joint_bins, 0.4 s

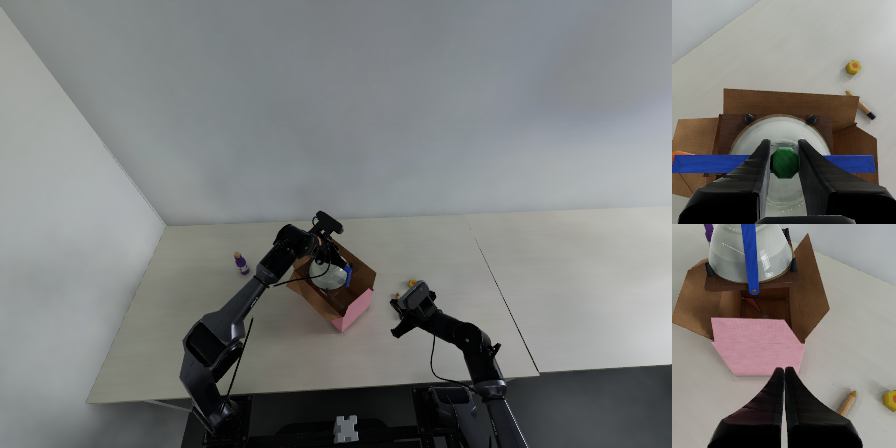R joints 1 47 -35 46 48 -62, 227 -183 256, 61 50 -61, 64 -77 1, 0. L joints -40 105 -112 -2 66 5, 372 -6 317, 41 -39 -82, -69 -72 0, 20. Camera -76 10 987, 64 -4 -77, -4 -100 2

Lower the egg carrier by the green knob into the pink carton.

128 128 128 128 128 128 0 119 126 141 131 116 125 0
